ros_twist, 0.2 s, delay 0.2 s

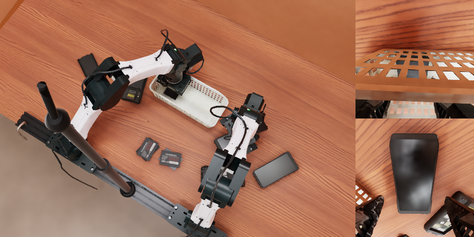R 329 -214 56, 0 0 -100, -53 -85 0, 91. L 389 75 34, 1 0 -100, 0 -100 0, 59. Camera -54 -205 1394, 24 15 -96, 52 -85 0

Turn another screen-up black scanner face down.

right_twist: {linear: {x: -0.001, y: 0.002, z: -0.022}, angular: {x: 0.00, y: 0.00, z: 0.00}}
right_gripper: {position: 0.091}
left_twist: {linear: {x: 0.006, y: -0.004, z: 0.000}, angular: {x: -0.01, y: -0.03, z: 0.00}}
left_gripper: {position: 0.058}
